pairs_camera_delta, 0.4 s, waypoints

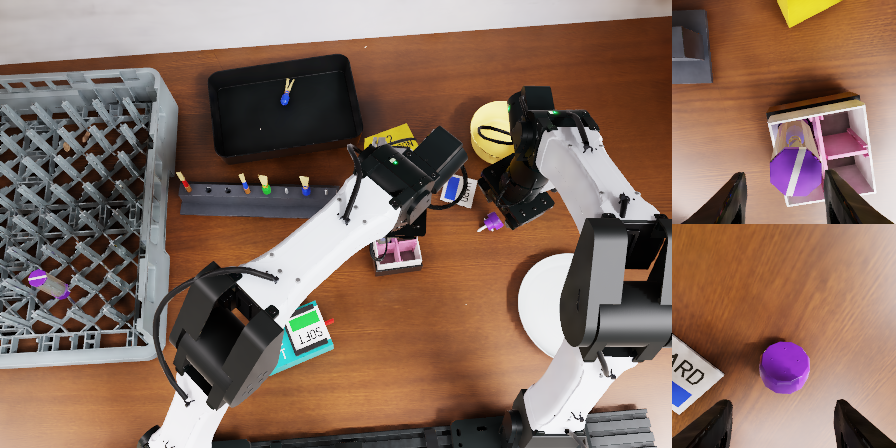R 273 -23 917, 1 36 93, 51 80 -31, 49. L 73 -7 853, -1 12 99, 100 4 1, 37. Camera 915, -1 -36 -93

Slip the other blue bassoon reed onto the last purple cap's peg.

R: position x=-4 y=-2 z=-3 rotation rx=+0.0 ry=+0.2 rz=+0.2 grip=+1 | L: position x=-33 y=-13 z=-10 rotation rx=+12.5 ry=+4.3 rz=+0.9 grip=-1
